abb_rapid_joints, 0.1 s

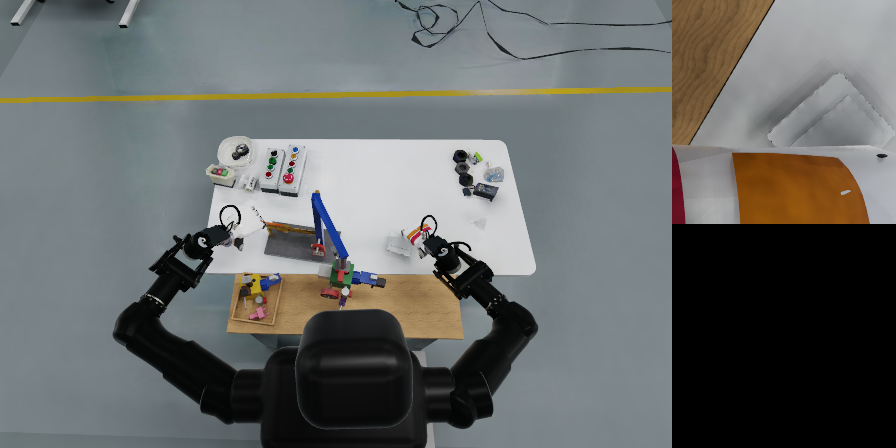R joints 47 -35 27 76 -122 23 -4, 478 -245 64, -15 20 -97, 85 53 -3, 90, tips -72 90 180, -77 202 195, -69 120 144, -87 119 134, -108 124 126. L joints -68 57 -9 -80 124 -10 -23, 460 294 162, -12 4 -99, 81 -57 -13, 90, tips -2 117 175, -3 226 176, 17 144 132, 32 153 122, 53 161 116. Camera -15 8 1237, 44 1 -90, 1 -100 -1
T_ROB_R: MoveAbsJ [46.8,-34.7,26.8,75.7,-122.1,23.2,-3.7], vmax, fine, tool0;
T_ROB_R: g_MoveTo 89.5;
T_ROB_R: Set_thumb [-72.3,89.7,180.4];
T_ROB_R: Set_index [-76.5,201.5,195.1];
T_ROB_R: Set_middle [-69.1,119.8,144.5];
T_ROB_R: Set_ring [-87.0,119.3,134.0];
T_ROB_R: Set_little [-107.9,124.2,126.5];
T_ROB_L: MoveAbsJ [-68.2,56.7,-9.2,-80.0,124.2,-10.4,-23.4], vmax, fine, tool0;
T_ROB_L: g_MoveTo 89.5;
T_ROB_L: Set_thumb [-1.5,117.1,175.0];
T_ROB_L: Set_index [-3.5,225.6,176.2];
T_ROB_L: Set_middle [16.6,143.6,131.7];
T_ROB_L: Set_ring [32.3,152.7,122.3];
T_ROB_L: Set_little [53.2,161.3,116.1];

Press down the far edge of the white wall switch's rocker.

T_ROB_R: MoveAbsJ [46.3,-34.0,26.0,74.1,-123.2,21.8,-3.6], vmax, fine, tool0;
T_ROB_R: g_MoveTo 93.8;
T_ROB_R: Set_thumb [-72.3,89.8,180.5];
T_ROB_R: Set_index [-76.6,201.4,195.1];
T_ROB_L: g_MoveTo 93.9;
T_ROB_L: Set_thumb [-1.5,117.6,175.0];
T_ROB_L: Set_index [-3.2,225.0,176.6];
